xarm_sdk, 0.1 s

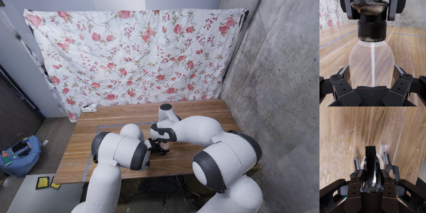R 489 -73 163, 0 0 -100, -99 -15 0, 30. L 494 -85 58, 33 -90 -30, -94 -34 0, 75. Camera -82 0 1076, 70 -5 -71, -8 -100 -1
right.set_servo_cartesian([488.9, -73.3, 163.1, -179.9, 0.1, -81.1])
right.set_gripper_position(300)
left.set_servo_cartesian([494.0, -85.2, 57.7, 179.8, -72.8, -69.8])
left.set_gripper_position(751)

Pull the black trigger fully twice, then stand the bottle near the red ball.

right.set_servo_cartesian([489.1, -73.4, 163.1, -179.9, 0.2, -96.7])
right.set_gripper_position(2)
left.set_servo_cartesian([488.7, -73.0, 71.0, 179.8, -75.4, -69.8])
left.set_gripper_position(846)
